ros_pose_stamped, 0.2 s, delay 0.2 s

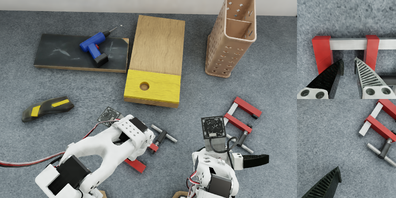R 128 -163 58, 55 -19 -81, 7 -96 27, 110. L 135 2 15, 1 -2 -100, 85 -53 2, 13. Camera 3 5 560, 42 -3 -91, 3 -100 5
right_pose: {position: {x: 0.1281, y: -0.1634, z: 0.0580}, orientation: {x: 0.949, y: 0.075, z: 0.281, w: 0.123}}
right_gripper: {position: 0.1102}
left_pose: {position: {x: 0.1348, y: 0.0017, z: 0.0153}, orientation: {x: 0.876, y: 0.483, z: -0.001, w: 0.011}}
left_gripper: {position: 0.0125}

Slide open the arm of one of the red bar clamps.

left_pose: {position: {x: 0.1152, y: 0.0136, z: 0.0143}, orientation: {x: 0.877, y: 0.481, z: -0.004, w: 0.003}}
left_gripper: {position: 0.0458}
